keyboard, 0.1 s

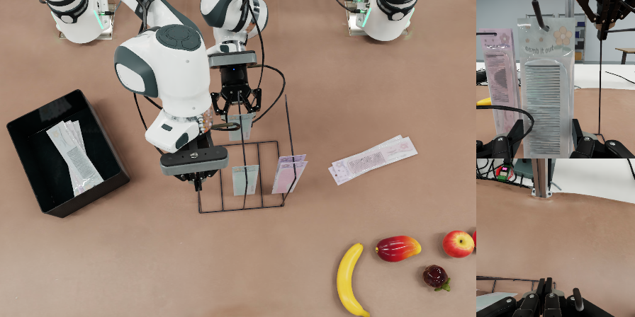R -97 770 216, 0 90 -44, -98 -9 -17, 5. L -5 876 412, 10 16 -98, -99 0 -10, 60. Camera 1052, -1 94 34, 100 1 0

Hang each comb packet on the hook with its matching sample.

R> x5 L> d1 f1 s7 k1 x10
